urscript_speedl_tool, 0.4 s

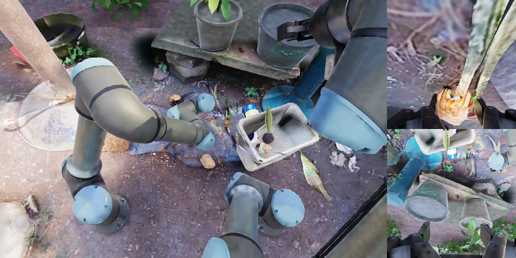R 237 303 405, 7 70 71, -99 13 -3, 73. L -72 963 723, -45 70 55, -78 0 -63, 52. Camera 986, 1 87 50, 100 -2 0

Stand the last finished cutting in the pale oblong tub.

speedl(in_tool([0.000, 0.000, 0.000, 0.00, 0.00, 0.00]), a=5) # right
rq_move(42) # right
speedl(in_tool([-0.035, 0.003, -0.034, 0.01, 0.01, -0.01]), a=5) # left
rq_move(219) # left
